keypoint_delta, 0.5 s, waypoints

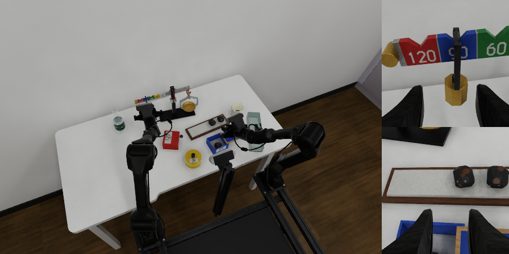R 175 1041 734, -47 60 65, 86 13 50, 25. L -232 1024 856, -25 26 93, 96 0 26, 39. Camera 1181, 0 81 58, 100 0 0

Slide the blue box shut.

R551518506529528496523520489 L500500500504500501495500499
